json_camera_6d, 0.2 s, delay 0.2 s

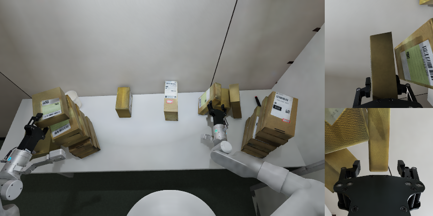R 289 -14 979, 9 -79 60, -94 -26 -21, 65. L -474 50 726, 10 -80 60, 3 60 80, 45. Camera 1030, -4 -50 -87
{"right": {"position": [0.289, -0.014, 0.979], "rotation": [-0.321, 0.548, 0.773, -0.943, -0.262, -0.206], "gripper": 0.065}, "left": {"position": [-0.474, 0.050, 0.726], "rotation": [0.995, 0.062, -0.084, 0.030, 0.603, 0.797], "gripper": 0.045}}

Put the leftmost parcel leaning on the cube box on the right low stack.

{"right": {"position": [0.294, -0.051, 1.006], "rotation": [-0.321, 0.545, 0.775, -0.943, -0.263, -0.206], "gripper": 0.064}, "left": {"position": [-0.473, 0.064, 0.758], "rotation": [0.995, 0.051, -0.086, 0.037, 0.612, 0.790], "gripper": 0.000}}
